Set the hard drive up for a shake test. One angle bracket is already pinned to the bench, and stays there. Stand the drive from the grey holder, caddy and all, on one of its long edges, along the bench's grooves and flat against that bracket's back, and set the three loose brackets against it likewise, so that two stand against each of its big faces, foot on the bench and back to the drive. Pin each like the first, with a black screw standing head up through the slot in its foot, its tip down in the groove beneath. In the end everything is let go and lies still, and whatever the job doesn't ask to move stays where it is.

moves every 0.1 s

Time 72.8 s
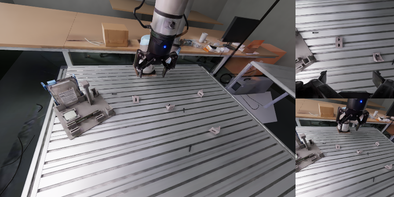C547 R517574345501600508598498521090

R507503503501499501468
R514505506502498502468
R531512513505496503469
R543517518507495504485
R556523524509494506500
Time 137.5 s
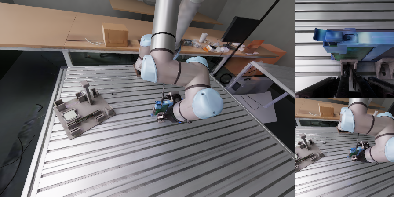C547 R541625332488590541596500529009

R499498500502500501540
R499496499504500502540
R500495498506500502540
R501496499507500502531
R500498499504500501518
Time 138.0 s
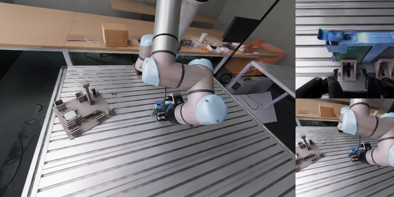C547 R541623332486587547596500529051

R500499500502500501505
R500503502
R499506503
R499509504
R498510506
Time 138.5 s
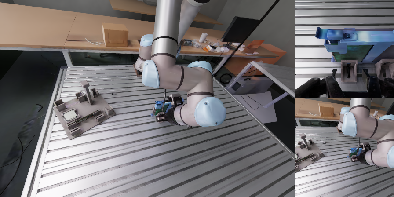C547 R541625333485587548596500529054

R498509505
R498509505
R499507503
R499505503
R499502501500500500460
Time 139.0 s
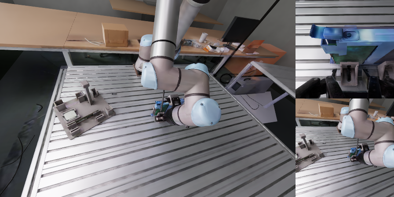C547 R540628335485586548596500529054

R499501501500500500460
R499501500500500500460
R500501500500500500463
R500500500500500500465
R500500500500500500465
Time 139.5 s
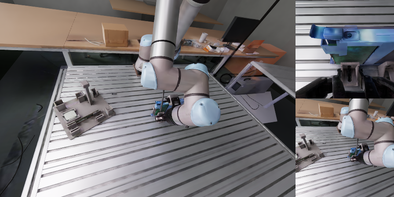C547 R540628335485586548596500529035

R500499500500500500465
hold
R500497499
R500496498
R501496496
R502497495
R502499494
R502501494
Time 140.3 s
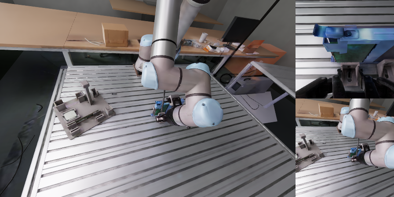C547 R540627333485587548596500529035

R502501495
R502501495
R502501497
R501502498
hold
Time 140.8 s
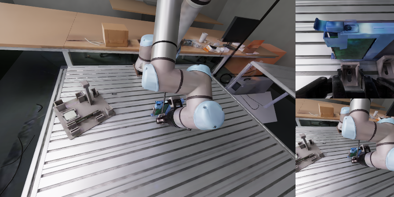C547 R541627332485587548596500529035

hold
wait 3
R500500501
R499500503
R498500505500501500490
R498499506
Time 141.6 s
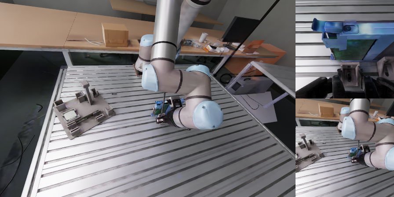C547 R541628333485586548596500529035

R497499506500501499490
R497499506
R497499505
R499499504
R499499502
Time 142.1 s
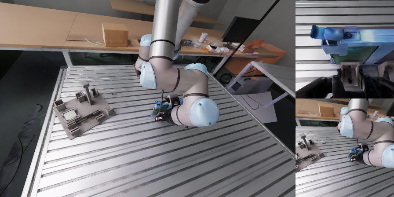C547 R540628335486586548596499528035

hold
hold
R499499500500501500515
R499499501500501500515
R500499501500501500515
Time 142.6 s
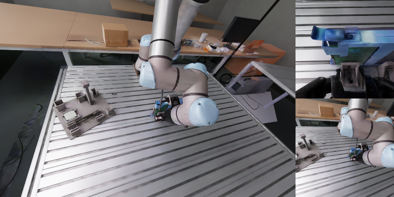C547 R540628335487586548596499528044

R500500501500500500511
hold
hold
R501495497
R502489494
R499473488498498498500
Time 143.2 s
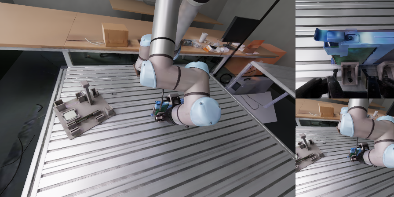C547 R540625334487586549596499528050

R495462485496496495500
R480451485491490488500
R469448487487485483500
R452451493483477480500
R444458497482472480500
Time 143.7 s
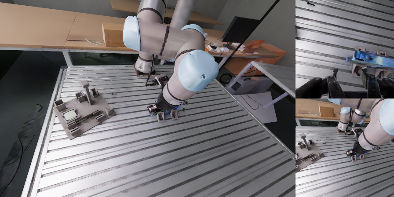C547 R527604329498595530585485551050

R436475507483467481472
R433487513485465483472
R434505523488464485473
R435514528491464486489
R440523536493466484500
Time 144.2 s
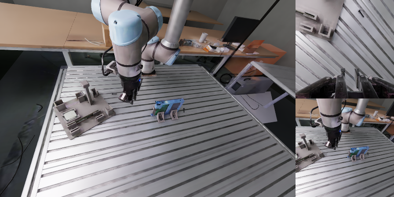C547 R500602336511598514545482587022

R442525541494467483500
R447525547493469478500
R450523551493471475500
R455517551492475471500
R460512550491478470500
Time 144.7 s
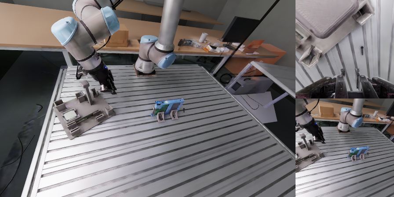C547 R474613360543589515489489599022

R471506537492484476500
R480503527494490482500
R491501511497496492500
R495501505499499496500
hold
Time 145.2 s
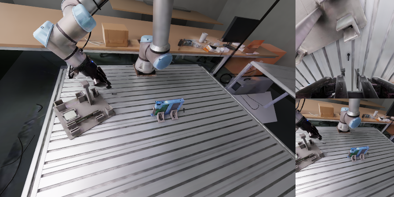C547 R467614369558580515476500597022

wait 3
R502506500
R503512501
R507523502
R508530503
R508529503
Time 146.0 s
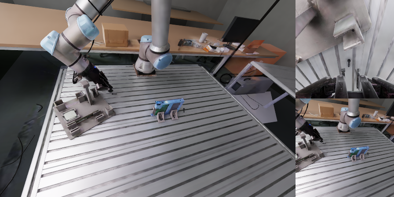C547 R469622369558580515476500597022

R506522502
R505515501
R504512501
R503508501
R502505501
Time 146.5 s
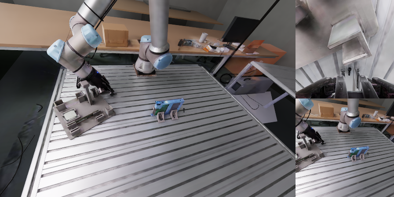C547 R470628370558580515476500597022

R502502500
hold
R501501500499499500478
R501501501499499500478
R501501501500500500479
